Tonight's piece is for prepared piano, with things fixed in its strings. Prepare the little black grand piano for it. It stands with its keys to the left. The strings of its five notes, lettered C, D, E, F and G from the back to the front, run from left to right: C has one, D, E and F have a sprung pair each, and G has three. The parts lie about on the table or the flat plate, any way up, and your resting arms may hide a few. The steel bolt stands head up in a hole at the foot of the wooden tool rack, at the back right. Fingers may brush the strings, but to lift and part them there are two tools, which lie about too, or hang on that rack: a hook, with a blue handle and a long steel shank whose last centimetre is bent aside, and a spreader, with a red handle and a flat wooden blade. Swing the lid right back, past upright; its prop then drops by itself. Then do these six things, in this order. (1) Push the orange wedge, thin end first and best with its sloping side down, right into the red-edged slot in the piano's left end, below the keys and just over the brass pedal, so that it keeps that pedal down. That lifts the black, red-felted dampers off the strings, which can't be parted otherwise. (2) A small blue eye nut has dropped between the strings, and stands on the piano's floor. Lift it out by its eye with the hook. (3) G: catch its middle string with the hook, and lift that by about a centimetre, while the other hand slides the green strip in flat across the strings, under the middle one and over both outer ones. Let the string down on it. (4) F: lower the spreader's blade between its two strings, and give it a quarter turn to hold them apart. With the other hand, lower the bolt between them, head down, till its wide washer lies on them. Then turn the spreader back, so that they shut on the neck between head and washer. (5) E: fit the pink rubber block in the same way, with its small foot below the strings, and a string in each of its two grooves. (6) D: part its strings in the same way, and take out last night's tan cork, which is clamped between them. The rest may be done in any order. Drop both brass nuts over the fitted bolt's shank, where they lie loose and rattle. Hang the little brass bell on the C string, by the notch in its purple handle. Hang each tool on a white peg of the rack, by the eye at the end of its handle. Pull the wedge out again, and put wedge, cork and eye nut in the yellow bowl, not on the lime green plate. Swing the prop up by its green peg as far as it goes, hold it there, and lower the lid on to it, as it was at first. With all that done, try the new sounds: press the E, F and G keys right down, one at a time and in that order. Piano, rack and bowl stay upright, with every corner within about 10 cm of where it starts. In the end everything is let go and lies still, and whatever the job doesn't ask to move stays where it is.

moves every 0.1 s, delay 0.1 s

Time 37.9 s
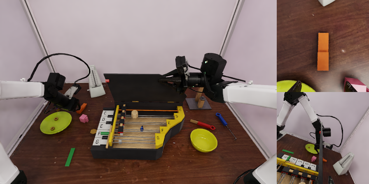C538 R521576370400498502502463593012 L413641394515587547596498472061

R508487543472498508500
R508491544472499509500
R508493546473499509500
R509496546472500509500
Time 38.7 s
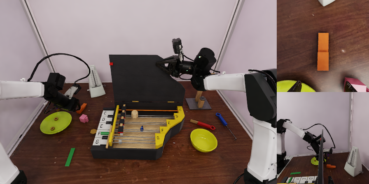C538 R521573396401484503500515599012 L413641394515587548596498472061

R510505536478504506500
R510503526485504504500
R510502518490504503500
R509501513495504502533
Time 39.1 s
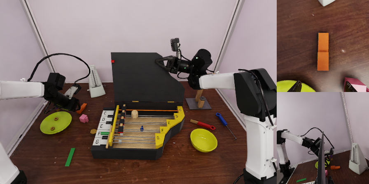C538 R521574401402482505500528596012 L413641394515587548596498472061

R509502511497504502533
R508502511498504501522
R508503511498504501500
R508504511498504501500
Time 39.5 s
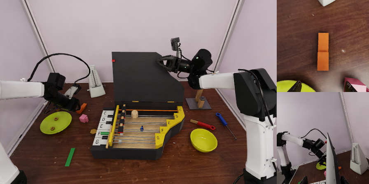C538 R521573401402481506500530596044 L413641394515587548596498472061

R508504511498504501500
R519506510498504501500
R527508509499504501500
R533510508499504500500
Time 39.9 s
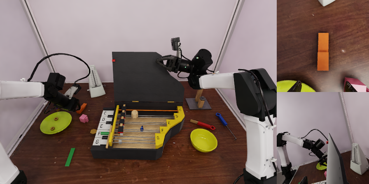C538 R524572402402479507501529596044 L413641394515587548596498472061

R528513506498503500500
R523515502497501499500
R518513499
R518513499497500498500
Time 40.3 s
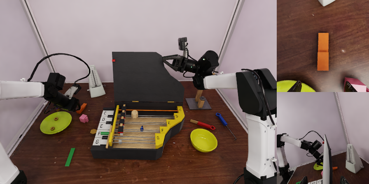C538 R529573403403479509502529596044 L413641394515587548596498472061

R519513500497500498500
R519512501497501499500
R518511500
R517512500
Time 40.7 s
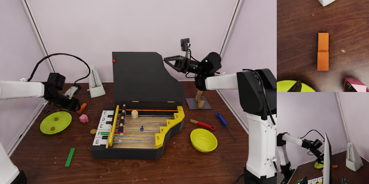C538 R532574403403479509502529596044 L413641394515587548596498472061

R516512500
R514511501497500498500
R511511502497501498500
R508511502497501498500
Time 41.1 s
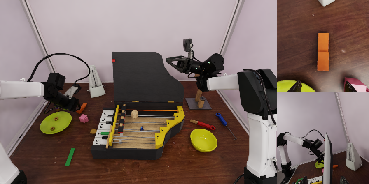C538 R534574402403479508502529596044 L413641394515587548596498472061

R507511503497501499500
R507511503497501499500
R507511503497501499500
R507512503496501498500
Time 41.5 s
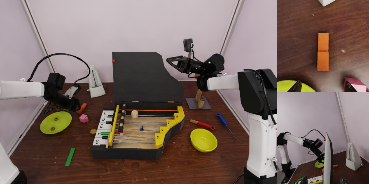C538 R534574402403479508501528596044 L413641394515587548596498472061

R507512504496501498500
R507511504496501499500
R506509504497501499500
R505509503497501499500
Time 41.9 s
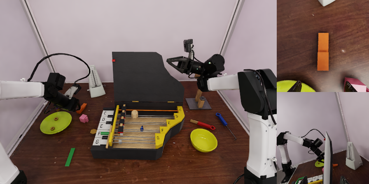C538 R535575402403479508502529596044 L413641394515587548596498472061

R505509503497501499500
R505509504497501499500
R505509504497501499500
R505509504497501499500
R505509504497501499500
R505509504497501499500
R505509503497501499500
R503508503
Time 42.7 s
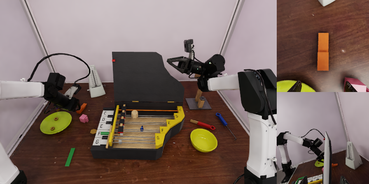C538 R536576402403480509502530595044 L413641394515587548596498472061

R501505502
R500503501
R500503501
R500503501
R500503501
R500503501
R500503501
R500503501
R500502501
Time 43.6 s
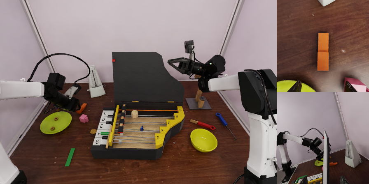C538 R536577402402480509503531595044 L413641394515587548596498472061

hold
hold
hold
R505504494501501496500
R510506487501502493500
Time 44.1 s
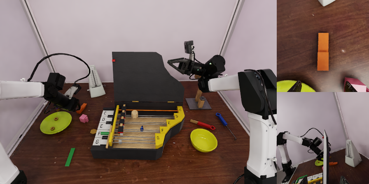C538 R537580403402482510503534594044 L413641394515587548596498472061

R518509475502503487500
R523497462506503484500
R521487459510502484500
R520491457511502482500
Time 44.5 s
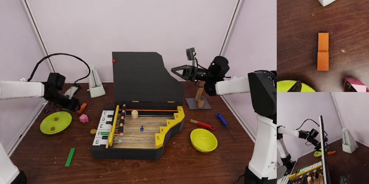C538 R544581395401495515512533594044 L413641394515587548596498472061

R518507458507502481500
R514520464502502482500
R513527461500503481500
R512529457500503479500
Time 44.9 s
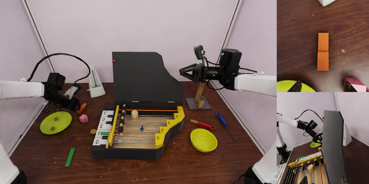C538 R548584387402509518519528594044 L413641394515587548596498472061

R509522462501503482500
R505522459502503481500
R501524458503503480500
R499522463503502482500
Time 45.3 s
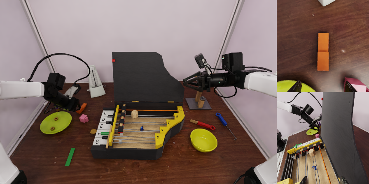C538 R552593376407529523531525592044 L413641394515587548596498472061

R494521463504502482500
R489521463505501481500
R488521466504501483500
R486520468505502483500
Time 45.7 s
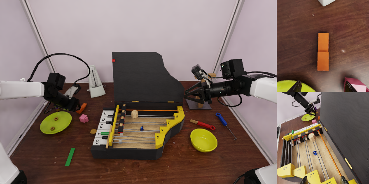C538 R550600366413544524535520591044 L413641394515587548596498472061

R485520472506503483500
R483522473505504483500
R481522475505505484500
R483519480505507486500
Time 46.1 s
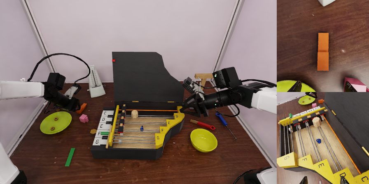C538 R544611354424560525538511592044 L413641394515587548596498472061

R485517484505507488500
R487510490506507491500
R491501498507506495500
R491498500507506497500
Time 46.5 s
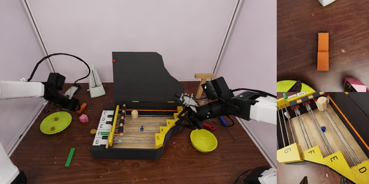C538 R542618349433570527543506590044 L413641394515587548596498472061

R491495500507505498500
R489494498507503499500
R489493498507502500500
R491492499506502501500
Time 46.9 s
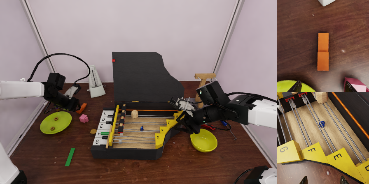C538 R540621347438573529545503589044 L413641394515587548596498472061

R490492499506502502500
R491489500506501503500
R491485502506500504500
R491481505506499505500
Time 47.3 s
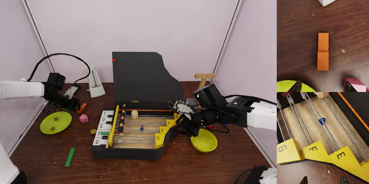C538 R540623346441575531547501588044 L413641394515587548596498472061

R490480505506499505500
R490480504506499505500
R490480504506499505500
R490480504505499505500
R490480504505499506500
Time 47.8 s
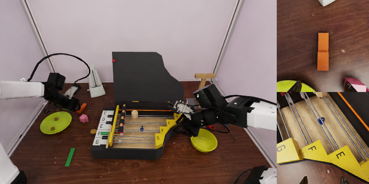C538 R540623346441575531547501588044 L413641394515587548596498472061

R490480504505499506500
R490480504505498506500
R490480504505498506500
R490480504505498506500
R490480504505498506500
R490480504505498506500
R490480504505498505500
R491481503505499505500
R493487501504499504500
R495493499502499503500
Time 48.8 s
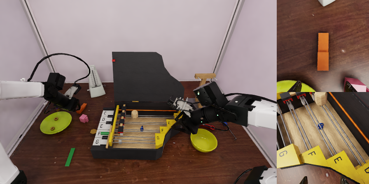C538 R539619348439572533547499588044 L413641394515587548596498472061

R496495499
R497496498
R497496498
R497496498
R497496498
R497496498
R497497498
R497497499
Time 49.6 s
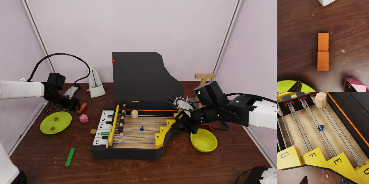C538 R538618347437570533546499589044 L413641394515587548596498472061

R498499499
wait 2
L502506502
L503512504500501501500
L504520507
L504526510500500502500
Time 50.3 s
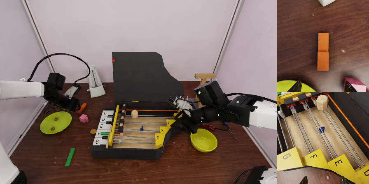C538 R538618347437570533546499589044 L413641394515586548596499472061

L504531511
L503528508
L503524507
L504520506
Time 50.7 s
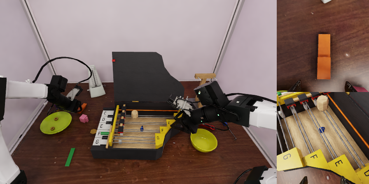C538 R538618347437570533546499589044 L413647396515587547596498472061

L504521506
L504524504
L504522503
L504522503
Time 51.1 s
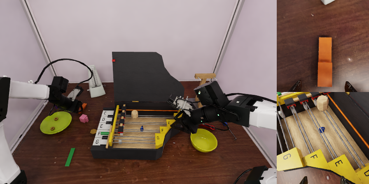C538 R538618347437570533546499589044 L413649398516586548596499472061

L504521503
L504520502
L504518501
L504515500
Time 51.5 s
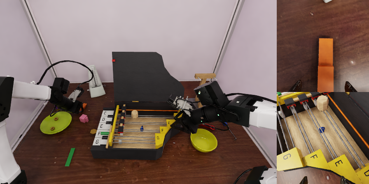C538 R538618347437570533546499589044 L413651399516586548596499472061

L504514499
L504514499
L504514498
L504514498
L504514498
L504514498
L503514498
L503514498
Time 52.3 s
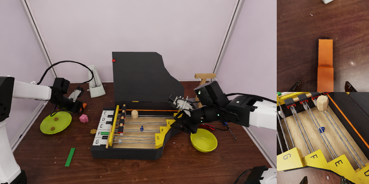C538 R538618347437570533546499589044 L413651399515586549596499471061

L503514498
L502512498
L501512498
L502512497
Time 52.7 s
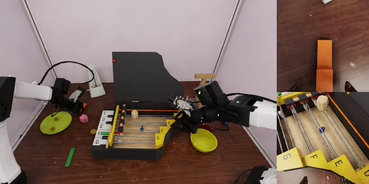C538 R538618347437570533546499589044 L414652400515586549596499471061

L502512497
L502512497
L502511497
L501512497
L501511497
L500509497
L500508497
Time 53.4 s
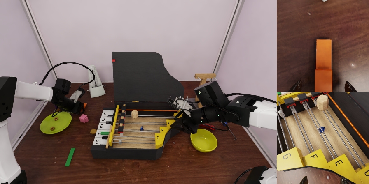C538 R538618347437570533546499589044 L414652400515586548596500471061

L500508497
L500508497
L500507497
L500507498
L501507498
L501506498
L501505498
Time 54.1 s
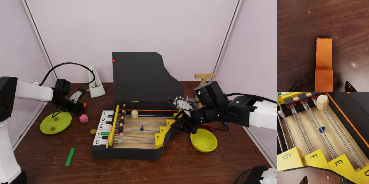C538 R538618347437570533546499589044 L414653399515586548596500471061

L501504498
L501504498
L501504498
L500504499
L500503499
L500503500
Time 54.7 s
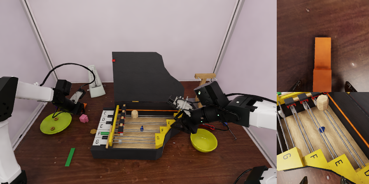C538 R538618347437570533546499589044 L414654399514587548596500471061

L499501500
hold
hold
R508493498498503498500 L500501500500500500460
R516487496497506497500 L500501500500500500460
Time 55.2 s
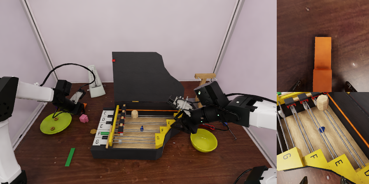C538 R538618347437570533546499589044 L414654399514587548596500472048

R527478493494509495500 L500495500500500500460
R536469493492513494500 L500490500500500500478
R537468495492514494500 L500487499500500500480
R546479498489516491500 L499473498500502500480
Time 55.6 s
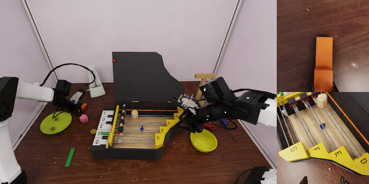C538 R545609345441573534553503585044 L414654399514587548596500472021

R552490499485517489500 L499459497500503500480
R544497500487515490500 L499458497500503500490
R544499502486515490505 L501456493502510500490
R544503503485514489505 L503461487503517499490
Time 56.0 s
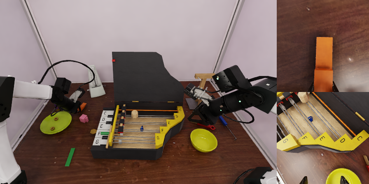C538 R555607346450580535564507577045 L414649398514588546596500471021

R538502505487512491500 L504470486502517499490
R541503508487513491500 L506474482501521499490
R541505507487512490500 L505478478501522499490
R536504507489510491500 L503482479500520499490
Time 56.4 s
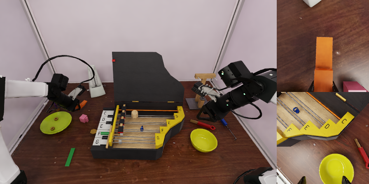C538 R566608349461587531575511566048 L416644394521587544590501456021

R540506511489511491500 L504482476500521498490
R541508511488511491500 L505482475500523498490
R539507511489510491500 L504484476500521498490
R541509514489511491505 L505485475500522498490
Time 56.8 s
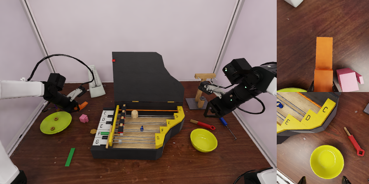C538 R576610354470592526584512554048 L417641389528588539581501441021

R540511514488510491505 L506486474500522497490
R539511514489510491500 L506487475500521497490
R542513517489511491500 L506488474500522497490
R541516516488511490500 L506488473500522497490
